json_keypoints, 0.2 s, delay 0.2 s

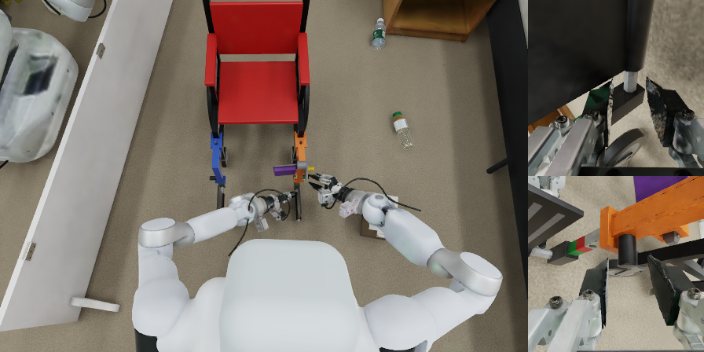R 510 -132 178, 52 68 -52, 66 7 75, 31. L 490 -78 45, 46 -68 -57, -3 63 -78, 29. Camera 45 21 1440, 35 2 -94, 6 -100 0
{"right": {"points": [448.1, -213.7, 239.7, 493.1, -133.4, 158.6, 526.7, -129.8, 197.0]}, "left": {"points": [435.2, 4.0, 114.3, 489.1, -62.2, 26.5, 490.7, -93.2, 64.5]}}

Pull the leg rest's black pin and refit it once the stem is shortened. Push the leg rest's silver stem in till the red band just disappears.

{"right": {"points": [461.8, -201.2, 228.4, 516.0, -119.6, 158.4, 529.4, -118.2, 173.2]}, "left": {"points": [449.5, -7.5, 98.2, 503.3, -83.2, 21.6, 504.1, -95.8, 37.2]}}
